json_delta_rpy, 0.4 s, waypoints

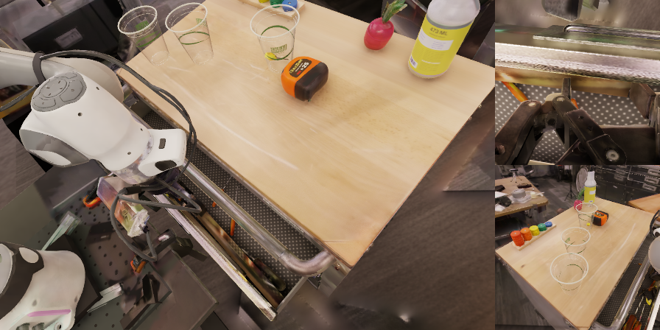R 303 -53 -99, 5 -19 -98, -8 98 -19, 61. Camera 320 -372 451, 20 46 -86, 71 -68 -20

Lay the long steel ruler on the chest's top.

{"arm": {"position": {"x": -2.1, "y": -10.4, "z": 18.4}, "rotation": {"roll": -7.2, "pitch": 7.7, "yaw": -0.7}, "grip": 0.64}}
